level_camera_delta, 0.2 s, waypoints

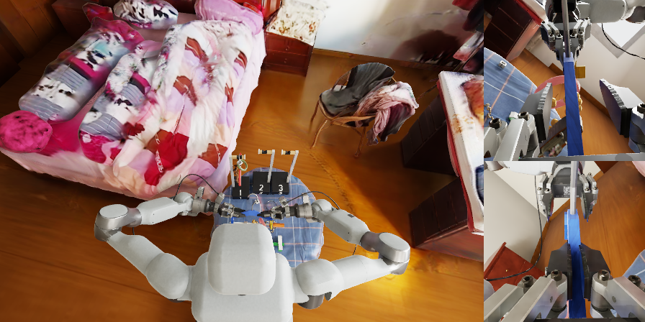R 66 1171 434, -99 13 -6, 5 70 71, 10. L -7 1166 437, 98 12 -19, -5 -71 -71, 43. Camera 1442, -1 84 54, 100 1 0

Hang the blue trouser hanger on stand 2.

R500500500500500500490 L463498509500499501501
